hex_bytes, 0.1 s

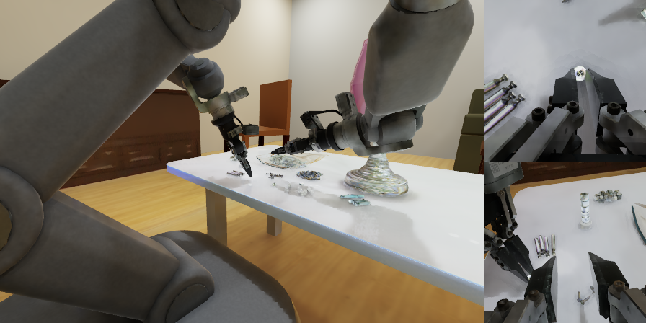R 105 128 663, -65 34 68, 72 0 69, 28. L 22 195 660, 41 91 10, 24 0 -97, 10. Camera 217, 0 23 97, 100 0 0

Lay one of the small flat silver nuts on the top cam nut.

800800800800800800AB28317537927D5811860EF6
